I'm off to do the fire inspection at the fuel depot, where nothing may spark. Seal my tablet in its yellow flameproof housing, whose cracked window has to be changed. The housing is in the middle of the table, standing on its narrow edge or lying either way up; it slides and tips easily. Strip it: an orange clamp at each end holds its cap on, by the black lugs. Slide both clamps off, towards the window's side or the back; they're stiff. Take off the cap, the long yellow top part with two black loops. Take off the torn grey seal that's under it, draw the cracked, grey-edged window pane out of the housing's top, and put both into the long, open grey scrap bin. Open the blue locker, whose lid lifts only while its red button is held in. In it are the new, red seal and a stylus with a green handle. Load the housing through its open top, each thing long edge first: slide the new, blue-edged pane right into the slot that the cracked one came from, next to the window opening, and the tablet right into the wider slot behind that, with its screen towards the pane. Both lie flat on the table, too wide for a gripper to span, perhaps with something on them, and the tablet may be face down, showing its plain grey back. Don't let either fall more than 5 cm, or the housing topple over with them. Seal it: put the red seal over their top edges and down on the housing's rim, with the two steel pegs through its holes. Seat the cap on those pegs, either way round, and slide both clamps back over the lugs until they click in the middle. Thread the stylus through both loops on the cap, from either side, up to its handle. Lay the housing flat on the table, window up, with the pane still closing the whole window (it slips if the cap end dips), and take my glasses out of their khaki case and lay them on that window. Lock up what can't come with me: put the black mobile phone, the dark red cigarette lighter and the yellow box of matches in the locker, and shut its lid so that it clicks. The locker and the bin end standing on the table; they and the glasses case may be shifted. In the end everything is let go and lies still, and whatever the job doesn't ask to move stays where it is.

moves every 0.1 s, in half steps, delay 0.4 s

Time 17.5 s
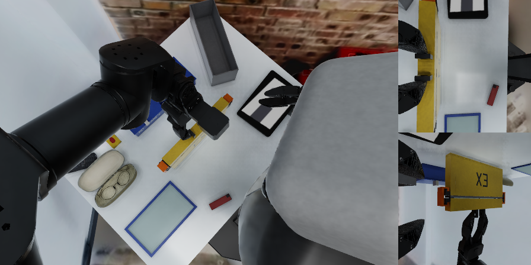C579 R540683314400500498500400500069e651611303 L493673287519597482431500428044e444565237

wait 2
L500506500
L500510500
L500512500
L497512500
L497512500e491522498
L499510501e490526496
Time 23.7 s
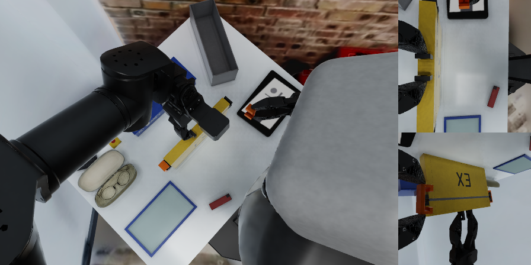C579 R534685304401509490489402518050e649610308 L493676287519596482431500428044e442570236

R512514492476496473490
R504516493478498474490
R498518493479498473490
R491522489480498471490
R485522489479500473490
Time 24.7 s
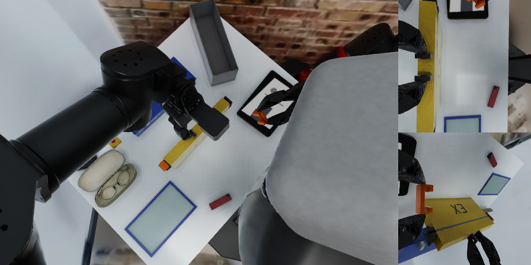C579 R541692301416545470446437555050e644594325 L493676287519596482431500428044e442570236

R475528480482498470490
R475526480480498471490
R478530483482500470490
R478532485483500471490
R480530487485498472490
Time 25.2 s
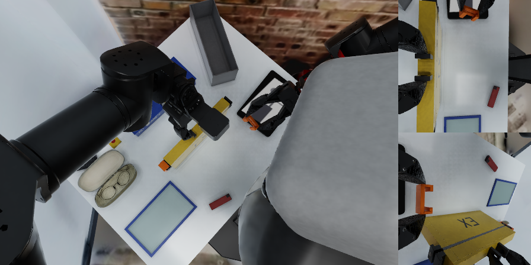C579 R535700298431561461433466566050e632594337 L493676287519596482431500428044e442570236

R488522495491498483490
R493520496497498492490
R498524496497500492490
R496520499497500494490
R499512501
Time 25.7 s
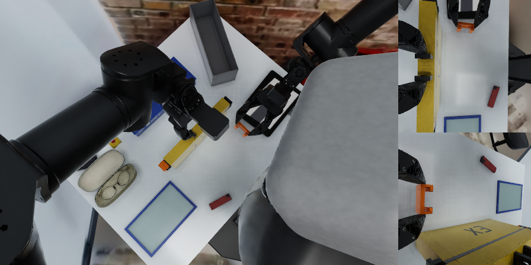C579 R530707294448569451428495569050e611593350 L493676287519596482431500428044e442570236

R500512500
R500512500
R500514500
R500514500
R500514500
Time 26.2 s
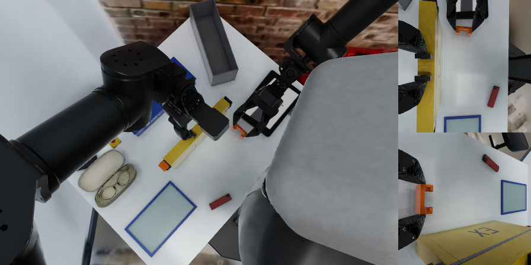C579 R529711293451571449428500569050e605595351 L493676287519596482431500428044e442570236

R501510501
R500504503500500500514
R502504504501500499514
R501504501501500499511
R500502500500500500505
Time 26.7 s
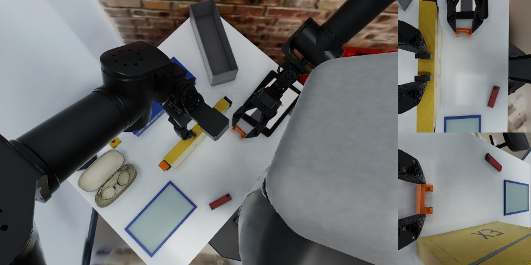C579 R529714293451570449428500569050e603597352 L493676287519596482431500428044e442570236

hold
hold
hold
hold
hold
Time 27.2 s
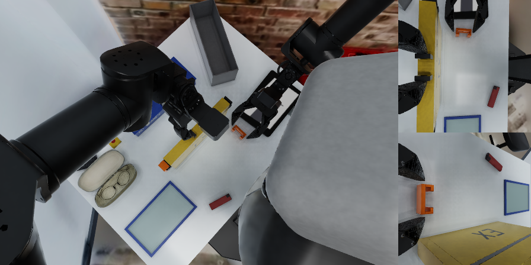C579 R529714293451570449428500569062e603597352 L493676287519596482431500428044e442570236

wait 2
R515478516 L500500500500500500522
R528458531 L500500500500500500522
R532448540 L500500500500500500519
R517466526 L504498501501500499509
R508446521501502501491 L508454497504500496505e487484472
R514414521501500499491 L512412490507500493500e483460450
R491404513501502501493 L516430485515498489500
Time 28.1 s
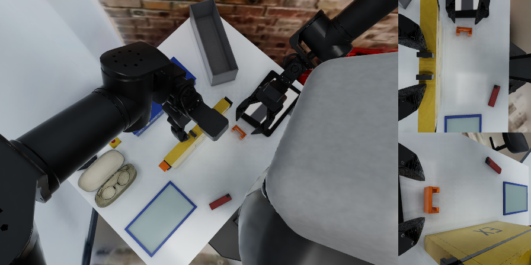C579 R533709297452571448428501569062e612594349 L493676287519597482431500428059e442569236

R469410504503504506500 L522470476519498488500
R472416498504500504500 L524486468518496486500
R482448499 L515492478508498491500
R480450498 L515496478509498490500
R483440495503500497500 L521496474518498486500
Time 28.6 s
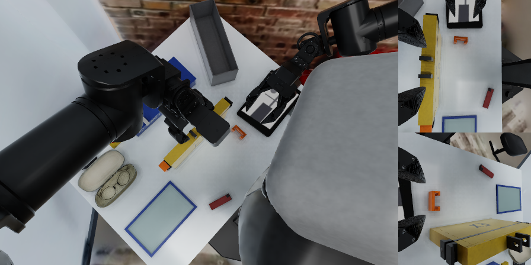C579 R537693301454573449428503569054e636594333 L495664285524596490432509427066e439565227

R476426494 L524496462519496485500
R481452497 L517496475509498490500
R471462493506500500500 L514496475509498490500
R457456485507500495500 L519496474518496486500
R448444480507496498500 L520498464518494484500
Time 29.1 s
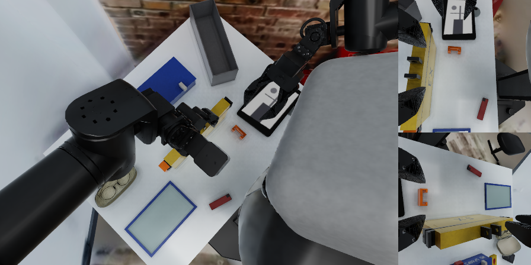C579 R533678300455574451428502570054e641597327 L499663279534594504436527428066e434566212

R444464481508496497500 L511498467516494482500
R437482480510496495500 L506498470516492482500e500526414
R440492480510496492500 L503498470518492484500e507530409
R464494489506498497500 L503498479509496490500
R461500486506498497500 L492500482508492488500
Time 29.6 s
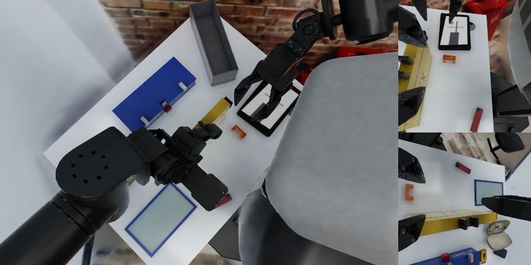C579 R523667297456577454429502570054e631590338 L502662273544588518443543431066e431570196

R444504479505500494500 L481500480515490484500
R437500475507496495500 L475502477516488482500
R438506476507498493500 L458504484512486484500
R435512476508498491500 L447504487512484484500
R434514478510498492500 L436508490512482484500
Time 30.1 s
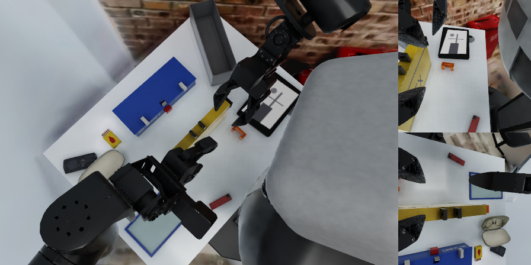C579 R509665293460581458429501570054e602570351 L501662268552579532452558434066e433578177

R461508486506500497500 L434510489512482484500
R488502495 L427512491513480485500
L436512490512482487500
L441520487515478489500
L444524484521474489500
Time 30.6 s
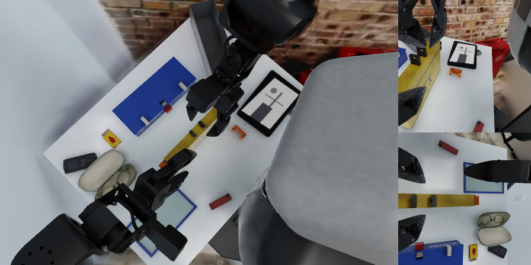C579 R493667287465586463428500569054e573561350 L489663264558565548470572438066e440587158

L458528481522472490500
L469530480524472495500
L482532481524472497500
L491534481523472499500
L503532481524474500500
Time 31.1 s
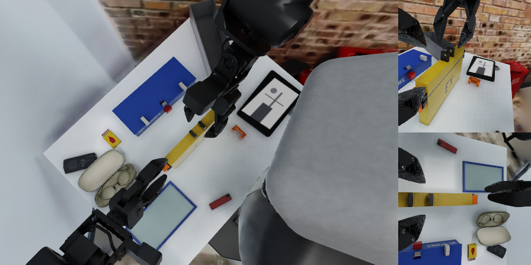C579 R493667287465586464428500569054e571561350 L473667262552550569489584448066e448593148

L509532481524474500500
L512532481524474500500
L512534481524474500500
L512522490513486498500
L511524488510488498500
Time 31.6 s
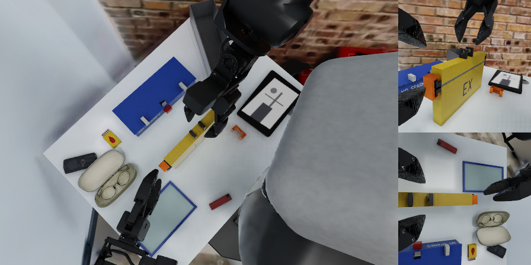C579 R493667287465586464428500569054e571561350 L468675258531531590498595468066e459599138

L500516492517484502500
L506524487514484499500
L501512496508490500500
L500510497507490501500
L497508497509490502500
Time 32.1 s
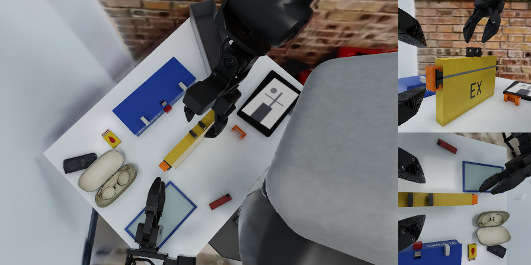C579 R493667287465586464428500570054e571561350 L469681254514515598501599485066e464604136

L503512494508490500500
L498508496510490501500
L500510494510490501500
L498510496509492502500
L500506497504496501500e509512502
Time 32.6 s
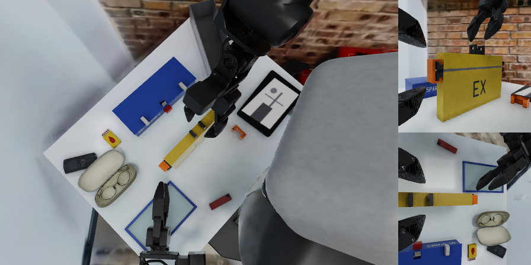C579 R493667287465586464428500570054e571561350 L469684253504507600501600493066e473613134

hold
hold
hold
hold
R500528500 L498502526
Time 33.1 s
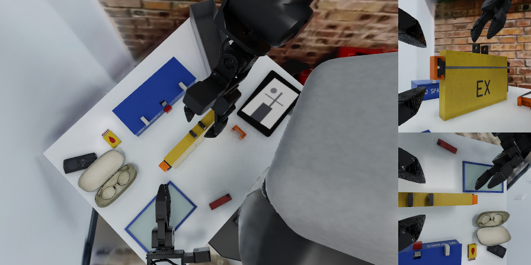C579 R493667287465586464428500570054e571562350 L469687252498501600500600499066e479619134

R500548500 L499504545
R504550498 L502500545
R500536497 L502500537
R500526497 L503500532
R500520497 L501500528
R499516499 L502500521
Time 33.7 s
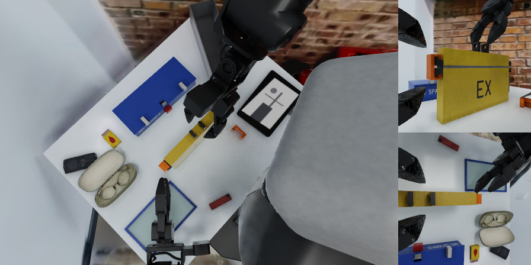C579 R493673287465586464428500570054e569565351 L469687257498501600500600499066e479622136

R499514499 L502500510501500499460
R499512499 L503502503501500499460
R500512500 L501502501500500500460
R500512500 L501500501500500500460
R499512499 L503500500500502500460
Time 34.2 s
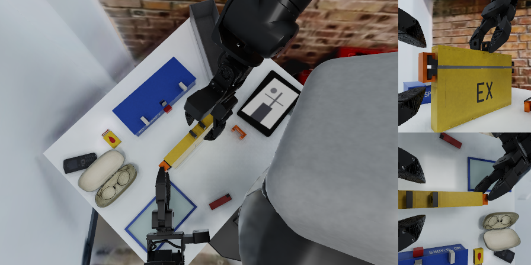C579 R493679287465587464428500570054e567569351 L469687264498500600500600500062e481626138

R499512499 L503502500500502500460
R499506499501500501460 L500502500
R499502499501500501460
R501500496500500500460
R500500497500500500471
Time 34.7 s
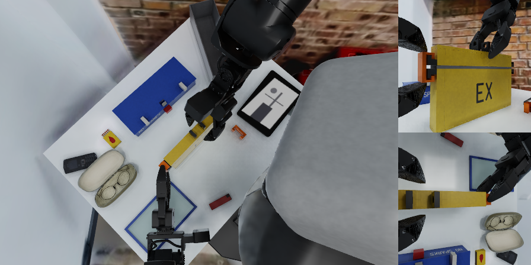C579 R493682287465587464428500570054e566571352 L469687264498500600500600500050e481627138

R500498497500498500471
R500498497500498500470
hold
hold
hold
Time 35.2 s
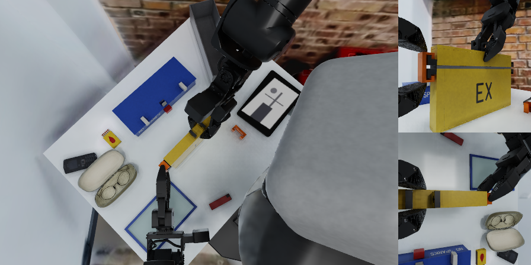C579 R492683287465587464429500570030e566571352 L469687264498500600500600500050e481627138

hold
L511500488
L523500478
L531502472
R496500504 L533502473
L529502456498500490490
L525502437498498482490
L514500458499500489490
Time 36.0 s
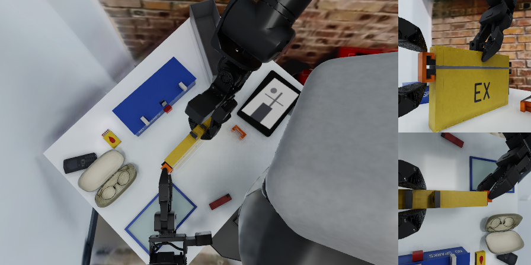C579 R493683286466587464428500569030e566571351 L471687261498499600500600501050e481625137

L493500464498500482490
L471500449499496469490
L473506446493498466490
L478510453490500466490
L487510469486502468490
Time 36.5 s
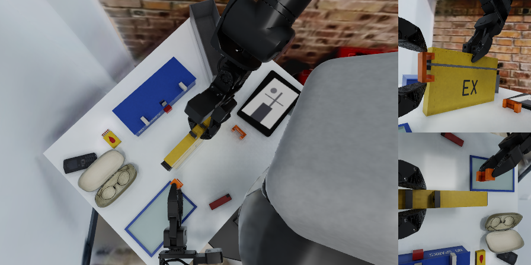C579 R493683287465587464428500570030e566571351 L477688250498501600511599499050e481618133

L495516482482502470490
L504512496479504473490
L509510502479506475490e446462521
L515508508479506475490
L519514509476506476490
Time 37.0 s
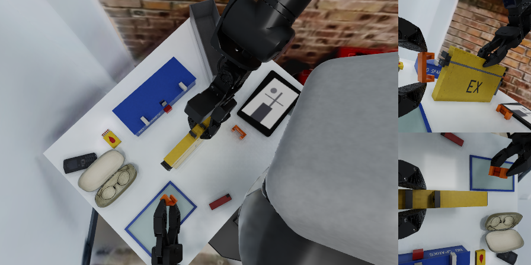C579 R492683287465587464428500570030e566571351 L472691239498512599542590490050e470609134

L522514515475508477490
L521514519474508479490
L524512522474510479490
L531514523472512477490
L531516523472510477490
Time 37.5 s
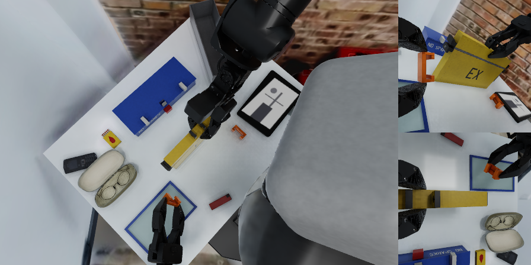C579 R492683287465587464428500570030e566571351 L474696240507533594561573470050e457600140

L527514524472508477490
L524512527474508479490
L524512527475510480490
L524514527474508479490
L525514529474508479490
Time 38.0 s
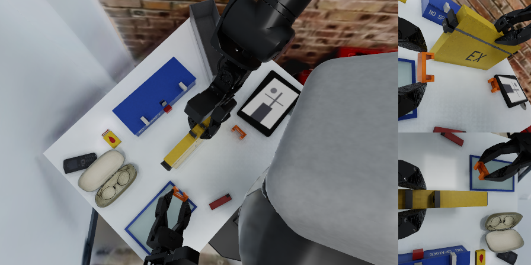C579 R492683287465587464428500570030e566571351 L480701244522555581571547448050e442592155

L527514527474510479490
L522518526475510480490
L511512518487506491490
L506514511493504496490
L507518507493502493490e492508539
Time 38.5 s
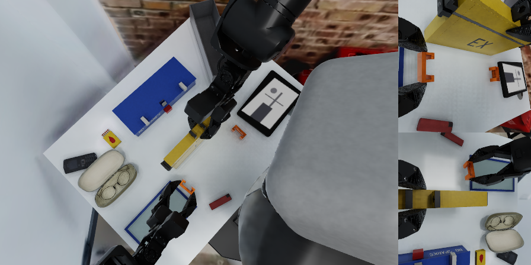C579 R492683287465587464428500570030e566571351 L486706249540567562574516435050e435591168

L505518510494502495490
L504510504
L503508503
L502510504
L500510506
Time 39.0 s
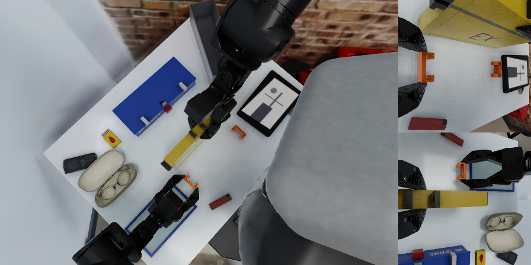C579 R492683287465587464428500570030e566571351 L489711252549570552572501431050e431592181

L500510506
L500510503
L500508503
L499502504501500501514
L500502503501500501513
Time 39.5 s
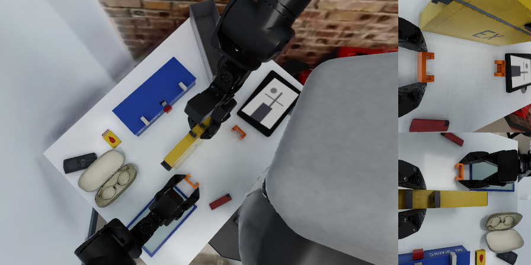C579 R492683287465587464428500570030e566571351 L489714252550571551572499431050e431594184

L499502501500500500511
L500500503500500500505
L499498504
hold
hold
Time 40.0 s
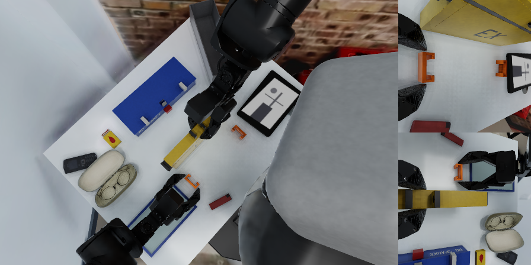C579 R492683287465587464428500570030e566571351 L489715252550570551572500431059e431595184

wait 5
R500492500 L487478485
R500486500 L470458470
R500480500 L461452462
R500486500 L473468476
R503464497 L458452486504498496490
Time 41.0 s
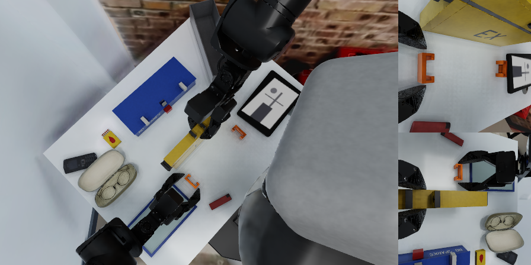C579 R492682287465587464428500570030e566571351 L489714252550570551572500430061e431594183

R505440494 L439428487507500493490
R516448477 L425436502510496495492
R536474460 L434450513510496495500
R553488451 L441458514508500494500e500486503
R534490469 L459474509506500497500e496490507
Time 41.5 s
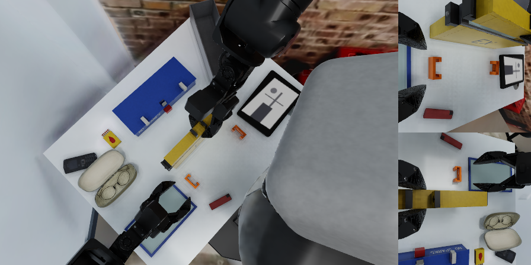C579 R493676287466587464429501570030e568568351 L480701246552568551571498430057e434585170

R528512472 L461476508506500497500
R532534467 L455462511508500491500
R549546455 L441456517510498492500
R537530469 L459472512506500497500
R530538473 L482492502
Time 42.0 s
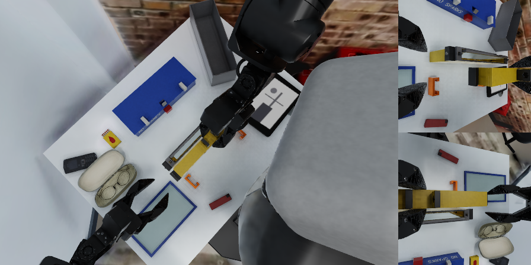C579 R501671279464586465429499570030e571565351 L467689249555561557572500430052e437580165

R527554473 L496500499
R538566467
R527544476
R525544479
R523556478
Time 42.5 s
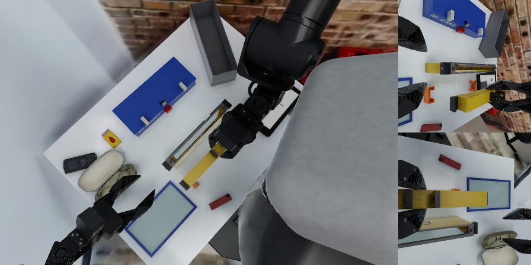C579 R507680272464586465429498570030e567572352 L459682251558556560572500430052e437580164

R536568473
R527546479
R520542483
R512544487
R518542486
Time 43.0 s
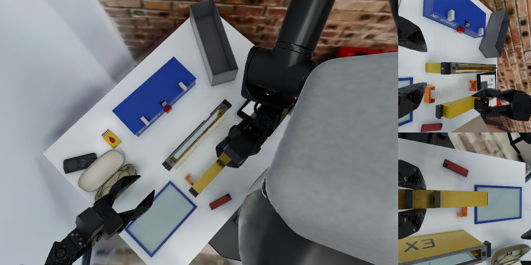C579 R513694266464586465428498570030e562584352 L459682251558556560572500430052e437580164

R512534490
R507530493
R506526497
R506514497
R504512496
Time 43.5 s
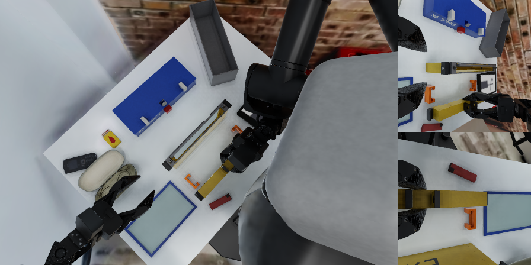C579 R517705263465586464428499570030e559594350 L459682251558556560572500430052e437580164

R504512496
R504514496
R504514496
R503512497
R506512497
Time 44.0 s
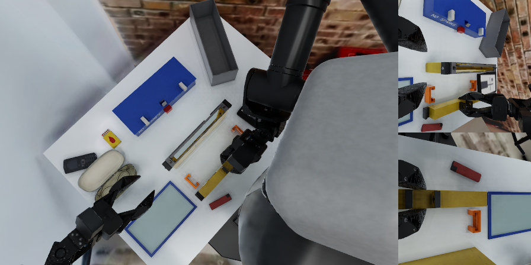C579 R517709263465587465429499570030e559598350 L459682251558556560572500430052e437580164

R504508496
R504504496499498499517
R503502497500498500517
R501500499500500500514
R504502498500500500506
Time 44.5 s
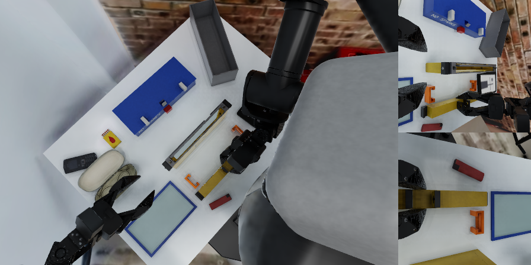C579 R517712263465587465429499570030e559600349 L459682251558556560572500430052e437580164

R504502498
R504500498
hold
hold
hold
